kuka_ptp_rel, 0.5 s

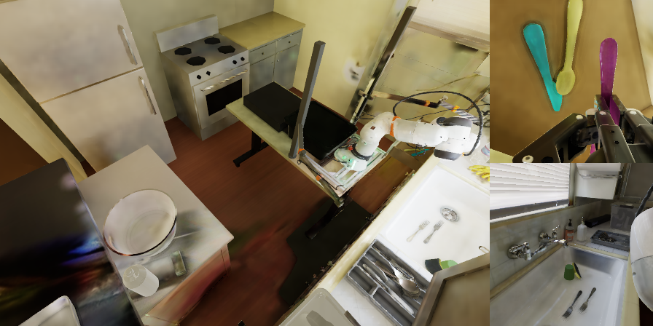R joints 1 64 58 -123 -101 158 70, 177 573 114, -10 50 -86, -85 42 33, 11. Camera 283 -1214 1348, -49 39 -78, 63 78 0

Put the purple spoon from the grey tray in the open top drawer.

PTP_REL {A1 10.13, A2 2.50, A3 -1.24, A4 8.76, A5 6.89, A6 -11.04, A7 -3.34}
GRIP(0.0)
